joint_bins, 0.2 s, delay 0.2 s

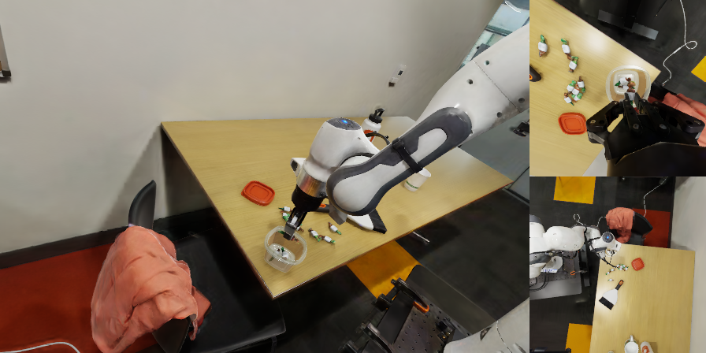R joints 3 21 3 -136 -5 158 -7, 499 57 113, 0 -1 -100, -27 96 -1, 18. Camera 294 626 662, 43 -71 -56, -70 -65 29

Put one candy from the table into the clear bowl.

128 128 128 128 128 128 128 0
